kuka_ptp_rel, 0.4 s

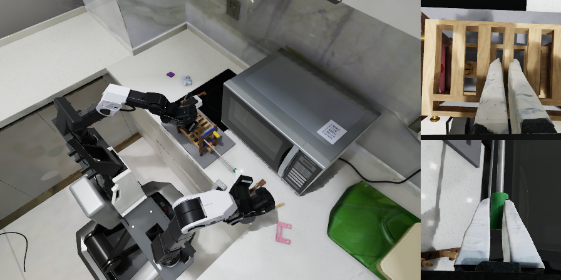R joints -20 113 -40 -22 65 -114, 364 -299 137, 57 76 -31, 49 -1 87, 16. L joints -50 140 -128 49 25 -43, 402 -14 141, 64 -1 -77, -2 -100 0, 8. Camera 37 -514 989, 35 39 -85, 74 -67 0

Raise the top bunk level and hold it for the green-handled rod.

R: PTP_REL {A1 1.58, A2 -0.39, A3 1.64, A4 -3.70, A5 -1.02, A6 2.68}
R: GRIP(0.0)
L: GRIP(0.0)
